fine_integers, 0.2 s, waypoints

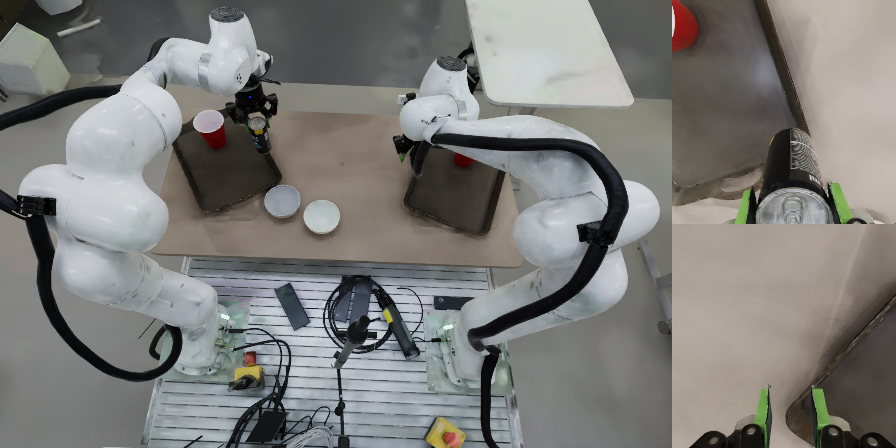R 488 -195 142, -3 10 -99, 27 -96 -10, 30. L 511 261 225, 0 -1 -100, 32 -95 1, 53. Camera -208 14 1062, 44 0 -90, 4 -100 2
48799,-19470,14210,-30139,-4092,259,3018,51063,26057,22459,30948,5070,-4,5263

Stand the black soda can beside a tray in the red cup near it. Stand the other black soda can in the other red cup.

46524,-13659,13101,-30277,-4072,155,2952,53916,31277,23093,31134,4263,-67,1269
